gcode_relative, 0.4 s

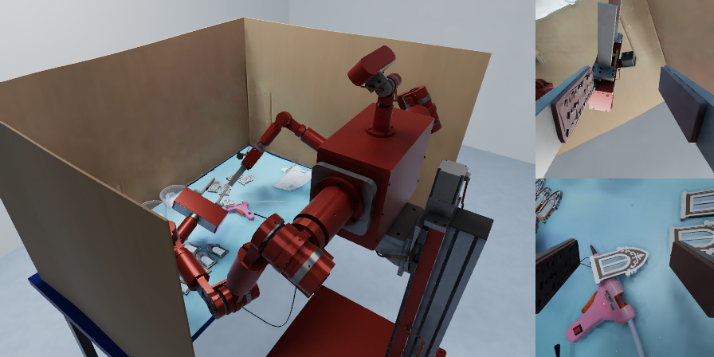R 556 -83 98, 36 56 -74, 50 -79 -36, 69. L 514 37 159, 24 -97 8, 88 25 40, 50. Camera -256 804 924, 49 -67 -56, -81 -59 0

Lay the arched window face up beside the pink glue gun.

T1 G91 G1 X1.9 Y-9.8 Z-2.8 A-2.0 B0.6 C-3.0 S93.7
T2 G91 G1 X4.6 Y-5.3 Z-5.9 A4.8 B-5.7 C-3.2 S50.1
